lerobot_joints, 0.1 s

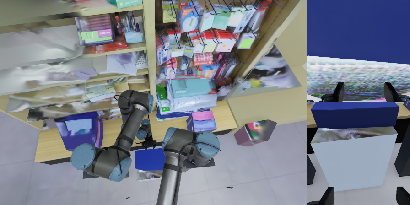R joints 72 -183 -76 -64 79 172, -278 -2 367, 81 -7 -58, -9 -100 0, 87. L joints -112 -193 -90 -22 73 160, 153 1 264, -65 -5 -76, -7 100 -1, 60. Camera -154 -39 1804, 47 -2 -88, -9 -100 -2
{"right_j1.pos": 71.6, "right_j2.pos": -182.5, "right_j3.pos": -76.0, "right_j4.pos": -64.0, "right_j5.pos": 78.5, "right_j6.pos": 172.0, "right_grip.pos": 100, "left_j1.pos": -111.8, "left_j2.pos": -193.4, "left_j3.pos": -90.4, "left_j4.pos": -22.3, "left_j5.pos": 73.0, "left_j6.pos": 159.6, "left_grip.pos": 69}

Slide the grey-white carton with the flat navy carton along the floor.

{"right_j1.pos": 71.6, "right_j2.pos": -182.5, "right_j3.pos": -76.0, "right_j4.pos": -64.0, "right_j5.pos": 78.5, "right_j6.pos": 172.0, "right_grip.pos": 100, "left_j1.pos": -112.7, "left_j2.pos": -194.3, "left_j3.pos": -90.4, "left_j4.pos": -23.8, "left_j5.pos": 71.9, "left_j6.pos": 159.2, "left_grip.pos": 69}
